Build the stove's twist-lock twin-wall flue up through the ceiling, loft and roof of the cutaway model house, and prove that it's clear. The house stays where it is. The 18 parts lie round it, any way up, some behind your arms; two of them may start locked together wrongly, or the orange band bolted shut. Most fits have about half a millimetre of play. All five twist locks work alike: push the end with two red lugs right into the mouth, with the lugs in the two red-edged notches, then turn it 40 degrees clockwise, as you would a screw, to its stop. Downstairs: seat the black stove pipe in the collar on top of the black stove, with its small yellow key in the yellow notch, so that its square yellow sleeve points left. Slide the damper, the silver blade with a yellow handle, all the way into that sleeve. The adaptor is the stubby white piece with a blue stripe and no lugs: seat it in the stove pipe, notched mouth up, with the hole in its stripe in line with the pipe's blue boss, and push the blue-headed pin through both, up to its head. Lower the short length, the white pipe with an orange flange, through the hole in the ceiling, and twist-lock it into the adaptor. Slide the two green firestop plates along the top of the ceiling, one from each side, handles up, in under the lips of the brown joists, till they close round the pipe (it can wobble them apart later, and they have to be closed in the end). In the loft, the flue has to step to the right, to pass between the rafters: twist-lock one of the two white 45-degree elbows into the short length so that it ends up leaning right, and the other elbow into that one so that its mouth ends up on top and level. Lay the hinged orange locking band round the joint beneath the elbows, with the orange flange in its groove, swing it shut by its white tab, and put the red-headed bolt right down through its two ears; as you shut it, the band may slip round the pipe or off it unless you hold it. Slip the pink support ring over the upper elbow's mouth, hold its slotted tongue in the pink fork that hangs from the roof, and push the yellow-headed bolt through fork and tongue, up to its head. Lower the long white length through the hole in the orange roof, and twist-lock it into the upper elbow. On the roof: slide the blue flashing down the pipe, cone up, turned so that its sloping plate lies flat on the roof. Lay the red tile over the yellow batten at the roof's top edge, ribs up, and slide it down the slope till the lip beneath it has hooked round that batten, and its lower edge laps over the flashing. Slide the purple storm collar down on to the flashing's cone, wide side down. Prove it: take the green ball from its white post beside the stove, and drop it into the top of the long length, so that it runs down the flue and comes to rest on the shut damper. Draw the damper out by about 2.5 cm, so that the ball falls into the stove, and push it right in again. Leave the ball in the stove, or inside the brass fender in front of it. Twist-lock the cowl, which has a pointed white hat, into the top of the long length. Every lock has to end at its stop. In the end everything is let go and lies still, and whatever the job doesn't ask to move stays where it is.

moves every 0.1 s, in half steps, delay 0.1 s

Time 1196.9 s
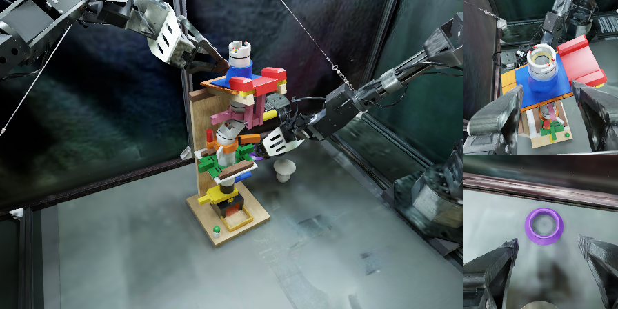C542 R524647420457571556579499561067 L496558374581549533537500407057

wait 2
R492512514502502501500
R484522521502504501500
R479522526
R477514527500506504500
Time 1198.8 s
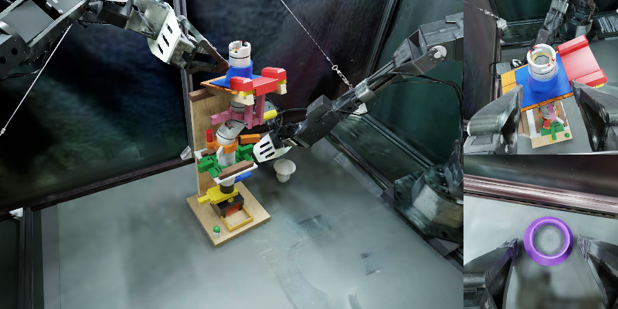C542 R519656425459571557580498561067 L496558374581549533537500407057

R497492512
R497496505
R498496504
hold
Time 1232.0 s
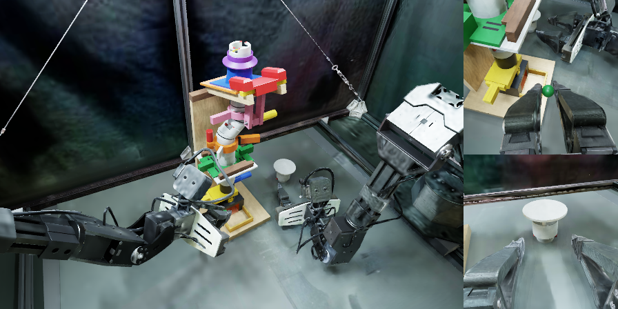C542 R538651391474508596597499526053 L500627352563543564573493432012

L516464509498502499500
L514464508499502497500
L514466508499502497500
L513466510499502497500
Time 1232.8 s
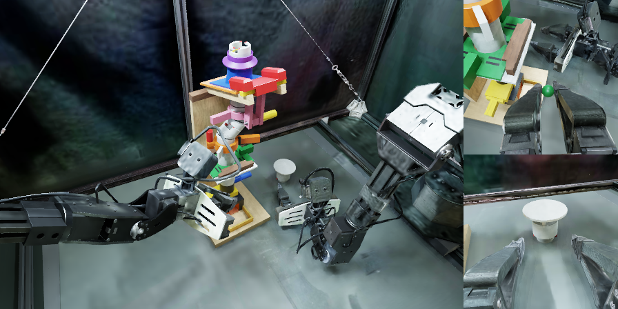C542 R538651391474508596597499526053 L502618352565546560571491431012

L510426511498504499500
L505416513
L497404516
L494394517501500498500
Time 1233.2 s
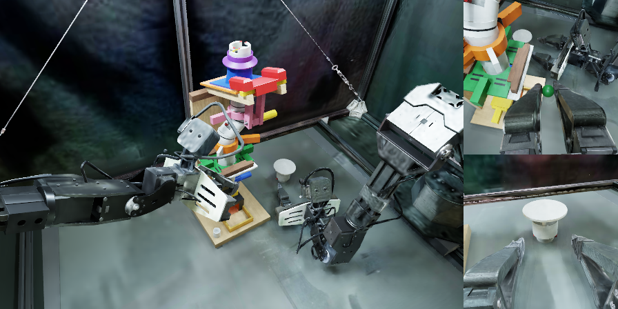C542 R538651391474508596597499526053 L502606353566547558570490429012

L490392522503498499500
L486392526505496498500
L480394533509494495500
L479394536511494494500
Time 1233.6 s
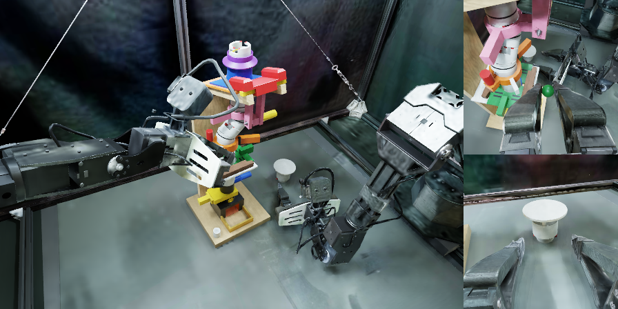C542 R538651391474508596597499526053 L499589356565546560571492430012

L486428526509494495500
L497458516
L506482507
L506486505
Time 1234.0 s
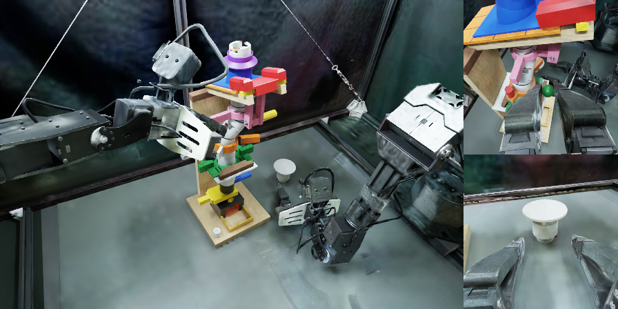C542 R538651391474508596597499526053 L497581359564543563572493431012

L506486505
L506486505
L506490505
L505498503
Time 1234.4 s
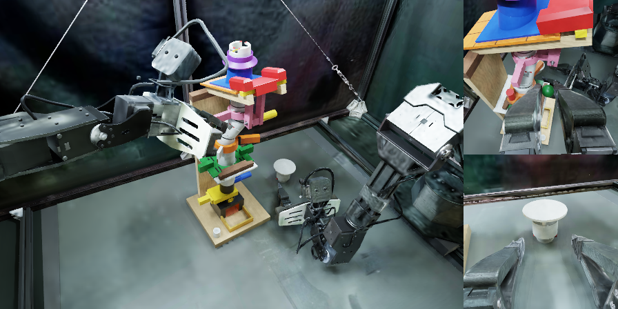C542 R538651391474508596597499526053 L497579359565542564572493431012

L504504502
L504506502
L503504499
hold
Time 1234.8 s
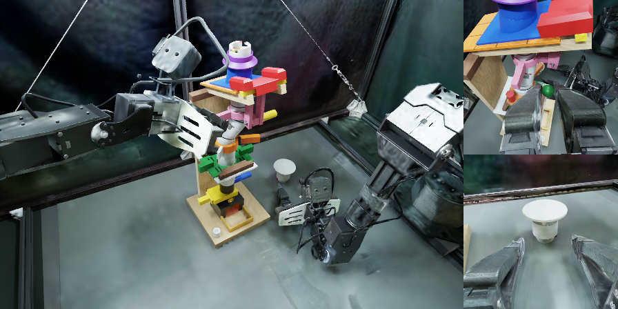C542 R538651391474508596597499526053 L497579360565542564572493431012

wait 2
L491476509503498499500
L483452514505498498500
L474432519508496497500
L467422520508492497500
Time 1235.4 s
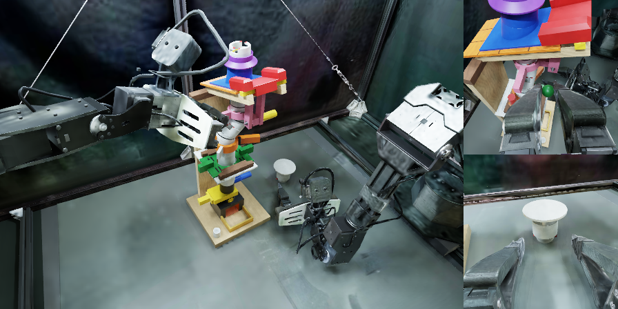C542 R538651391474508596597499526053 L496575361564541565573494432012

L467416518510492498500
L468416521510492498500
L474416523510494498500
L479418528508494497500
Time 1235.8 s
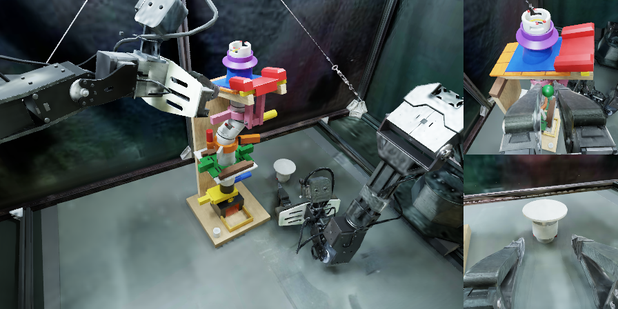C542 R538651391474508596597499526053 L493562365563537569575496434012

L492420536507494499500
L509428544505496503500
L518448543505496504500
L524466539
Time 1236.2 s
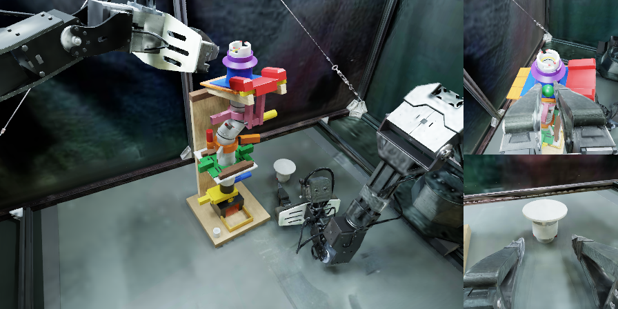C542 R538651391474508596597499526053 L494549371561535571576498435012

L523482531
L524488524499500502500
L525490518
L524492515
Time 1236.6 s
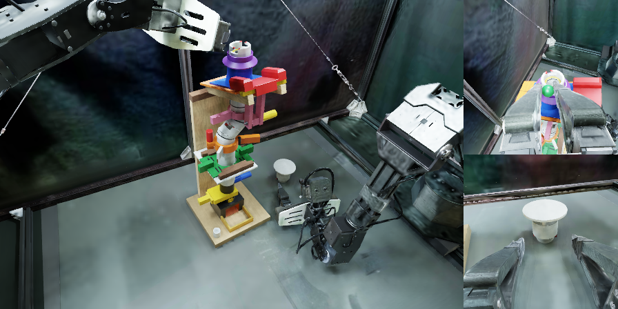C542 R538651391474508596597499526053 L498547376560536572577499436012

L520492514
L520494514501502503500
L517492510
L517492510
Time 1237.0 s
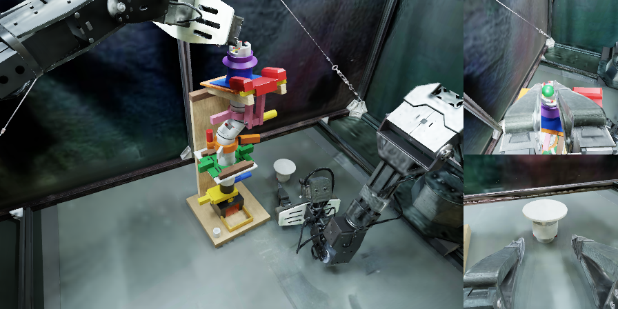C542 R538651391474508596597499526053 L502547379560536571577499436012

L511498505
L507502503
L503506499
L502508496
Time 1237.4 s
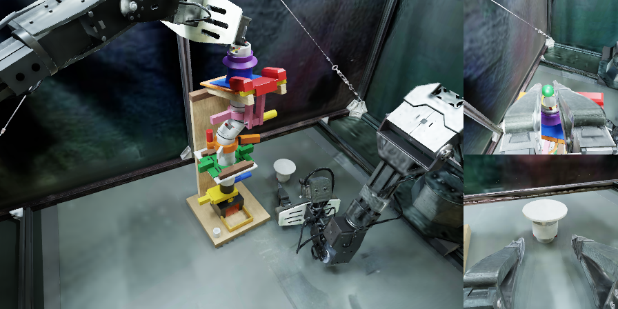C542 R538651391474508596597499526053 L504547380560536571576500435012

L499516497
L500518496
L498510495
L497504492
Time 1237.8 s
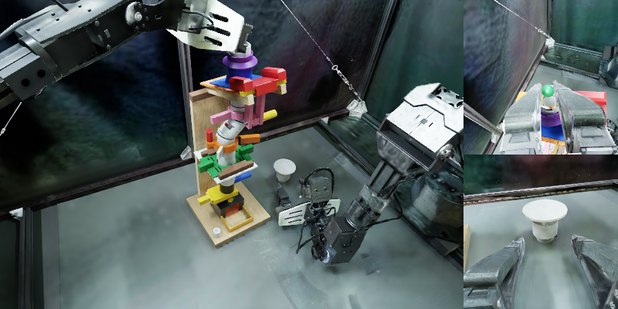C542 R538651391474508596597499526053 L505551381560537571576500435012

L494496495
L496494494
L494496493
L494496493
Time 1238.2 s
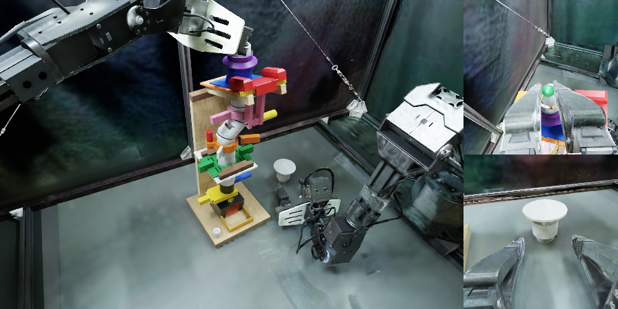C542 R538651391474508596597499526053 L505551381560537571576500435012

L496490494
L496492494
L497492497
L499496497
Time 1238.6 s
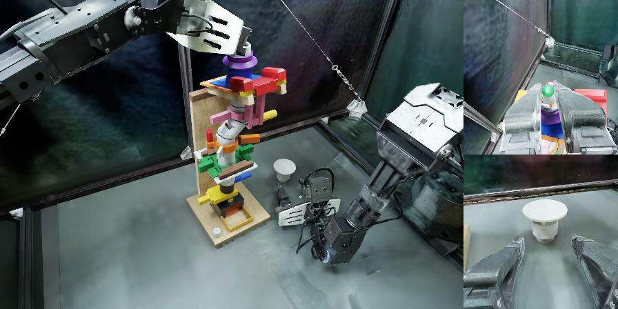C542 R538651391474508596597499526053 L504550380560536571576500435012

hold
hold
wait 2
L500502500500500500519
L500500500498500499519
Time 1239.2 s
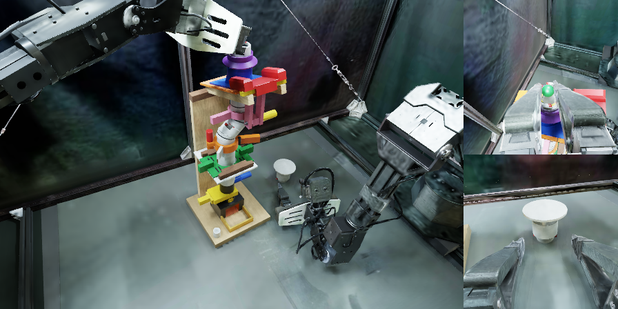C542 R538651391474508596597499526053 L504550380560536571576500435018

L500500500500500500512
hold
hold
hold
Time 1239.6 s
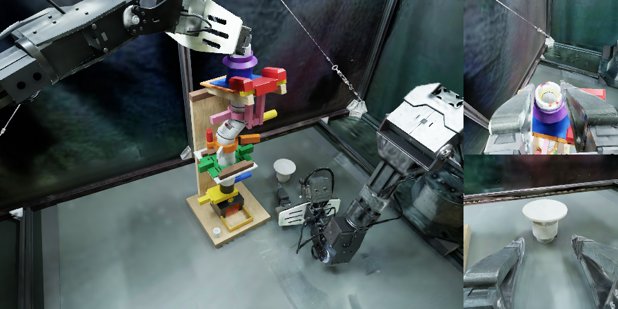C542 R538651391474508596597499526053 L504550380560536571576500435029

hold
hold
hold
hold
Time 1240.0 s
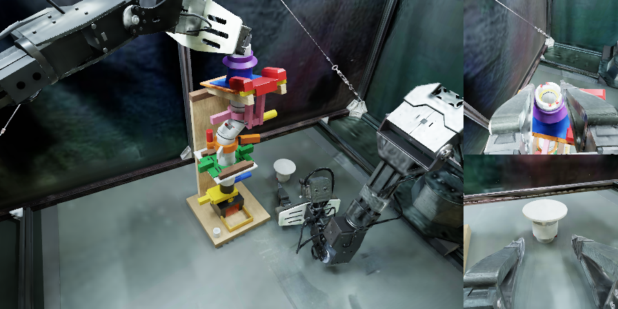C542 R538651391474508596597499526053 L504550380560536571576500435029

hold
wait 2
L493498497500498500509
L488494492500498500509
L484492486500498500505
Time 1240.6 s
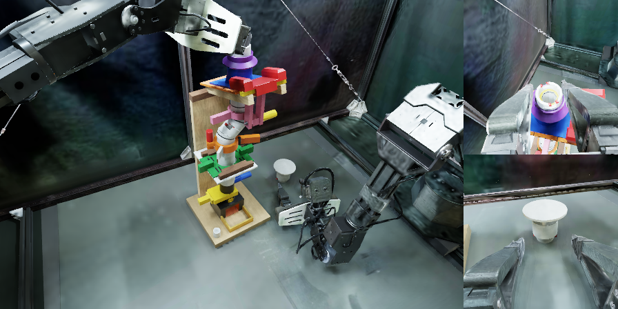C542 R538651391474508596597499526053 L503549379560536572577501436037

L483494485
L481492478
L478494477
L477496474
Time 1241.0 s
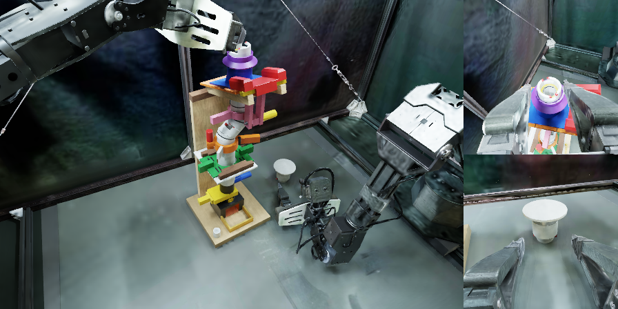C542 R538651391474508596597499526053 L500547376560535572577501436037

L477496474
L475516493501494503500
L472530513503490503500
L472544527505490504500
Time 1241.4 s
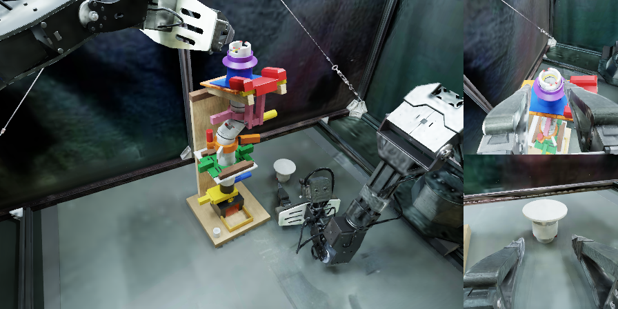C542 R538651391474508596597499526053 L496547373558534574578502438037

L471546529506490505500
L466544531506490505500
L465544528506492505500
L467542524506492505500
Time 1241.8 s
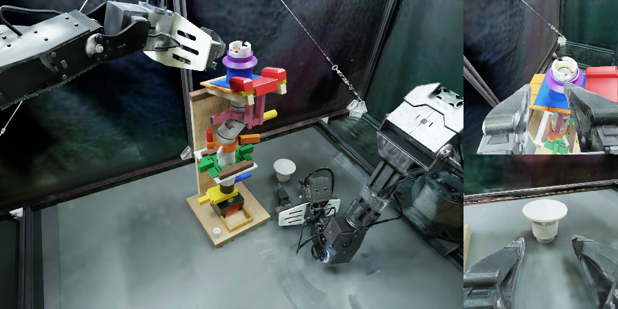C542 R538651391474508596597499526053 L491553376554532578581507441037

L468542523506492505500
L467548518506494505500
L463558518507494508500
L462562516507496508500
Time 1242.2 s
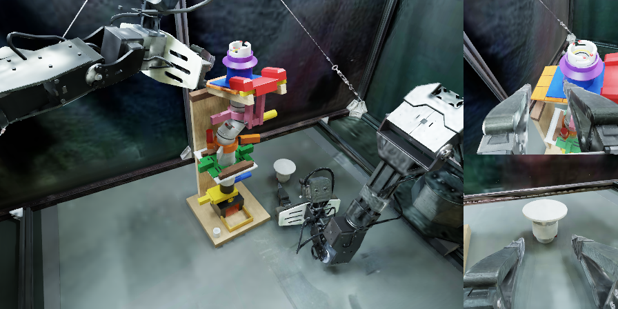C542 R538651391474508596597499526053 L487560379551529581582511444037

L461564513507498508500
L466564506506500507500
L468562503506500507500
L473558501504502506500
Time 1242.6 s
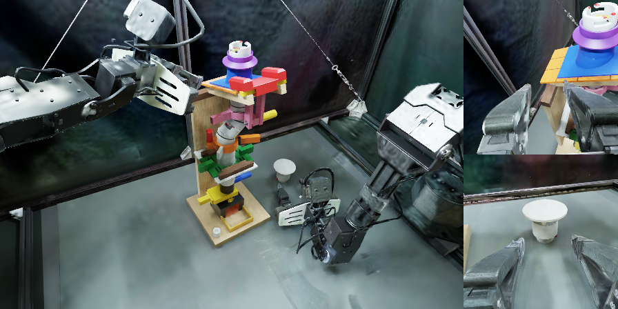C542 R538651391474508596597499526053 L482570379550527582581517444037

L477552498502502505500
L479550497500502504500
L480548495500504504500
L481556493500504504500
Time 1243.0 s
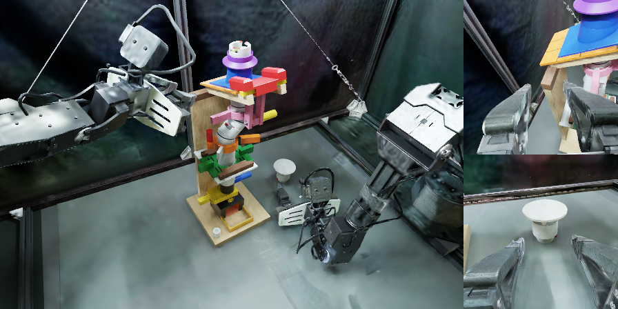C542 R538651391474508596597499526053 L479577377552526581580520443037

L481560489500506504500
L480572486497508505500
L479580484495510506500
L484596486492514507500
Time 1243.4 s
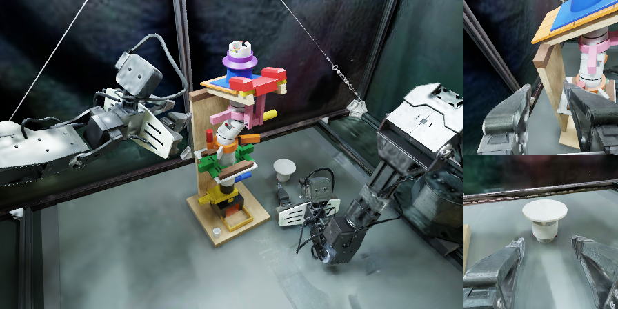C542 R538651391474508596597499526053 L477586374556526578576521438037

L490606489490514508500
L497616492483514508500
L502620490480514506500
L502606490480514504500
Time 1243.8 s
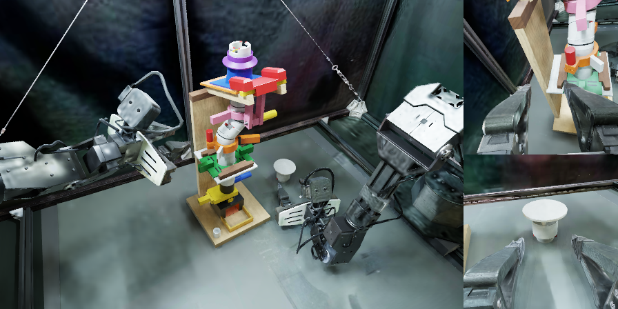C542 R538651391474508596597499526053 L477601371563532571568520430037

L502594492482510505500
L500584491483508503500
L501582489481508502500
L501592483477510503500
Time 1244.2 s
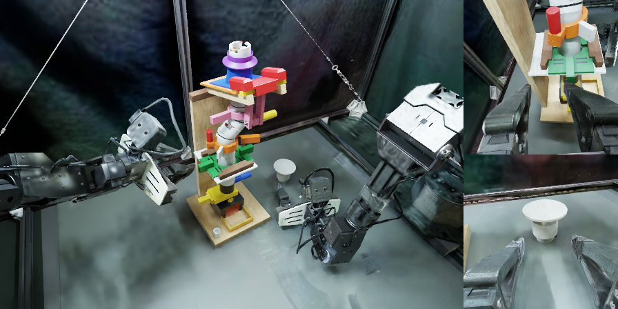C542 R538651391474508596597499526053 L479613369568538563562516423037

L501598478477512503500
L501596478477510503500
L499588478478508501500
L497580479478506501500
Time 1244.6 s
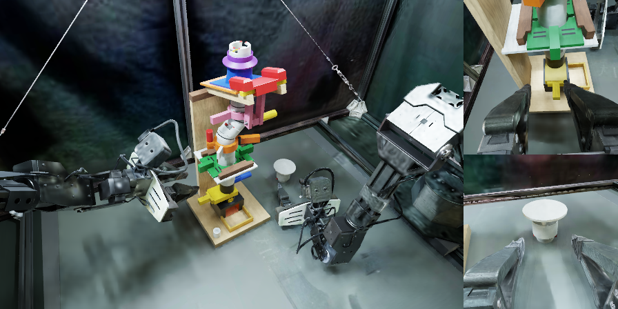C542 R538651391474508596597499526053 L481626365572544553555508417037

L497572479479506502500
L493554486484502501500
L492534494490500502500
L490524498493498501500
